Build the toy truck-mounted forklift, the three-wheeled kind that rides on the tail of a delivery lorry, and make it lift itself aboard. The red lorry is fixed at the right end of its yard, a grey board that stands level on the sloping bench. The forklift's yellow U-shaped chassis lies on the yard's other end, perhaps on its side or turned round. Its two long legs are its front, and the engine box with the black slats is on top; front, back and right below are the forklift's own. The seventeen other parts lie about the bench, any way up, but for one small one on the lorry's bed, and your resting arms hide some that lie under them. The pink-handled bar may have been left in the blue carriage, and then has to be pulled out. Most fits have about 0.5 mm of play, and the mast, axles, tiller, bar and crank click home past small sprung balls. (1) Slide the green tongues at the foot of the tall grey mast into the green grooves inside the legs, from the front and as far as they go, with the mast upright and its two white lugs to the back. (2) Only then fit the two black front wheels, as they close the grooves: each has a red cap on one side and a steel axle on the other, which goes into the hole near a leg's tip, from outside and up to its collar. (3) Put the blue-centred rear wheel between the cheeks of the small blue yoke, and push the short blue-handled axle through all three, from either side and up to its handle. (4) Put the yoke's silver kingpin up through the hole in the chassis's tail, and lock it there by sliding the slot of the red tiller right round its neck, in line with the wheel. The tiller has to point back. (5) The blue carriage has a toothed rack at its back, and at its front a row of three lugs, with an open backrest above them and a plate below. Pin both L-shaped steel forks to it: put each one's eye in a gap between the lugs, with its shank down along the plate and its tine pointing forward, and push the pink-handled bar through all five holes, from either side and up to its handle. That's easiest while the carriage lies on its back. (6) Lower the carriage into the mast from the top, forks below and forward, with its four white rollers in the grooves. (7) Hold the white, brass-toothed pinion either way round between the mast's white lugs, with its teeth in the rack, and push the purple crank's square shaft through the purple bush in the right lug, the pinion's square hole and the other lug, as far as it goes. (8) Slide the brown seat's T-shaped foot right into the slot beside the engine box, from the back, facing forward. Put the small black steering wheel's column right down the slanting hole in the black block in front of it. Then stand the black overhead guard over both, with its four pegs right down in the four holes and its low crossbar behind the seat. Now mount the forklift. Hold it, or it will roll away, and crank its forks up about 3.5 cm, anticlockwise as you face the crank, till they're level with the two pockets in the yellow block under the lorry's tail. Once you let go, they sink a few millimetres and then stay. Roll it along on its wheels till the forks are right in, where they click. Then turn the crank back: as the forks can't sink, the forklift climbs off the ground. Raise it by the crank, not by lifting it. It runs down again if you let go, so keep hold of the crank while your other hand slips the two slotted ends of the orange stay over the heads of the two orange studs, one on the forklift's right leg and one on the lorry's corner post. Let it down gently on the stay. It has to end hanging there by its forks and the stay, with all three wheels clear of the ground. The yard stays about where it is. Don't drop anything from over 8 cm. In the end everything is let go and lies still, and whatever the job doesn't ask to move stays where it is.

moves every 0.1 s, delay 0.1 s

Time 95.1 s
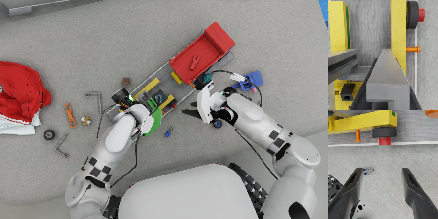C583 R519740280436576509566549557035e577698244 L496740280538585537563505423010e459703225

hold
L500501500
L500503500
L500503500
L501502500
L501502500
L501502500
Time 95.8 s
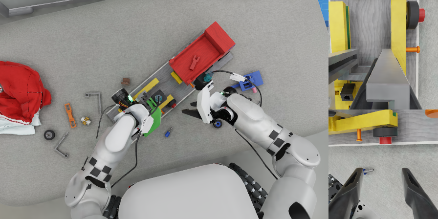C583 R519740280436576509566549557035e577698244 L496741280538585537564505423010e459703224

L501502500
L502502499
L502502499
L501502500
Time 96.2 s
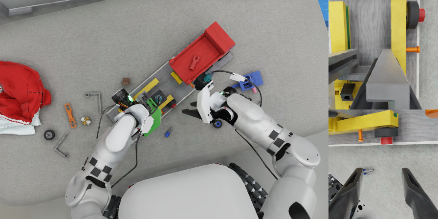C583 R519740280436576509566549557035e577698244 L496741280538585537563505423010e459703224

L501503500
L501502500
L500500500
hold
